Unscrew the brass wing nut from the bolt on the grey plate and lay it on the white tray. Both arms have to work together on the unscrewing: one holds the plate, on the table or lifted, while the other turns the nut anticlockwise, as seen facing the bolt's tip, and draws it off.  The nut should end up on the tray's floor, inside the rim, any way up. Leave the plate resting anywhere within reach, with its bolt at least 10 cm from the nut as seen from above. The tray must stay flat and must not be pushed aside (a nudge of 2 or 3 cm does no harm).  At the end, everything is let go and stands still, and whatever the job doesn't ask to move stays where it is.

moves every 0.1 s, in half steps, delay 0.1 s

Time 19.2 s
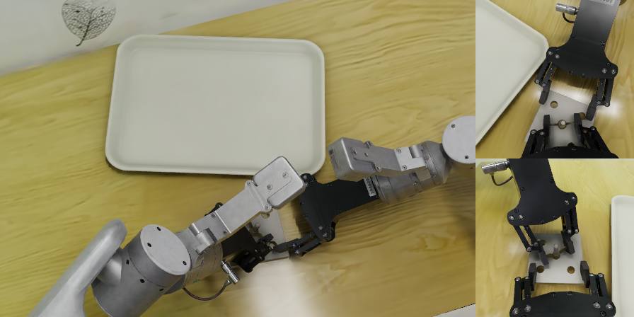C568 R511715314411538475472498596060e612654272 L506714313543579544564507424032e432661220

R512524490497500493500 L500498500506460499490
R512524490497500493500 L500498500504460499490
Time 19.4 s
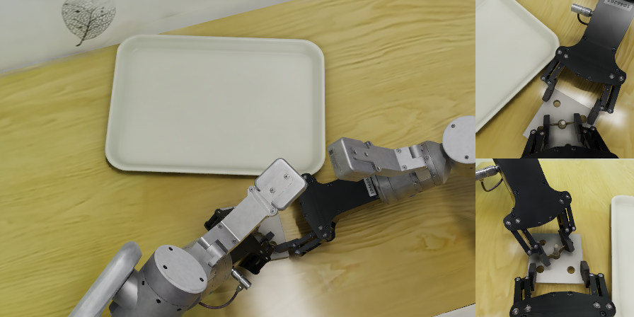C568 R511715314411538475472498596060e612654272 L506714313534578553577510436032e440666213

R512524490497500493500 L500498500504460499490
R512524490497500493500 L500498500505460497490
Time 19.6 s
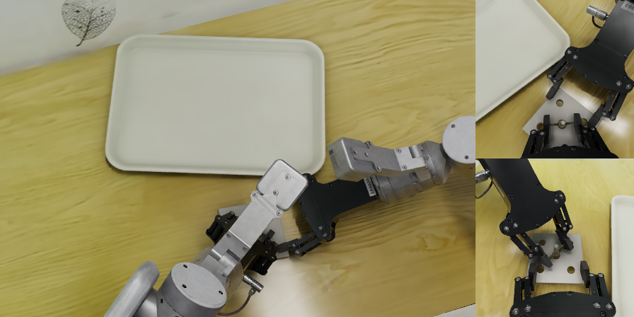C568 R511715314411538475472498596060e612654272 L506714313526577559585511448032e448669208

R512524490497500493500e507492505 L500496500505460497490
R512524490497500493500e507490505 L500494500504460499490
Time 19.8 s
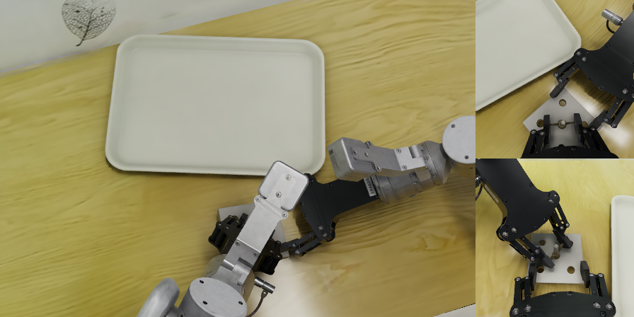C568 R511715314411537476473498596060e612653273 L506714313517575563591512461032e457671203

R512524490498500491500 L502490500504460499490
R512524490498500491500 L502488500504468499490
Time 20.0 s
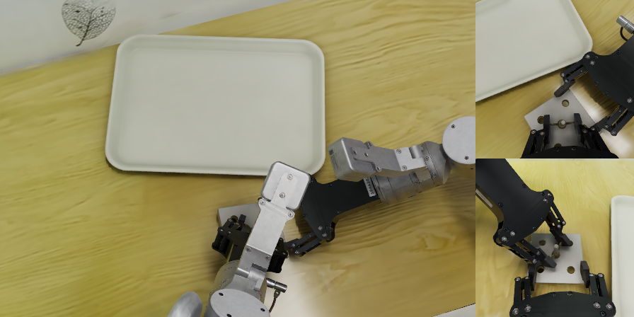C568 R511715314411538476473498596060e613652273 L506713313508574567596513474032e466672199

R512524490497500493500 L504486501503476496490
R512524490497500493500 L504482501502488498490
